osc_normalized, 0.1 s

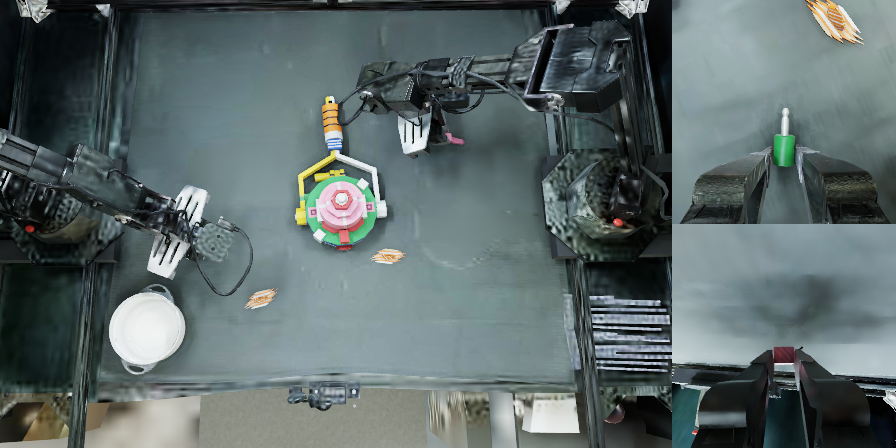R 135 -201 34, -10 -68 -73, 99 -6 -8, 15. L -68 226 28, -11 -29 -95, -93 36 0, 15. Camera -264 -1 990, 24 0 -97, -1 -100 0

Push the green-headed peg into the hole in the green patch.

[0.020, 0.057, 0.029, 0.105, 0.043, -0.004, 1.00, 0.031, -0.044, 0.014, 0.001, 0.005, 0.042, 1.00]
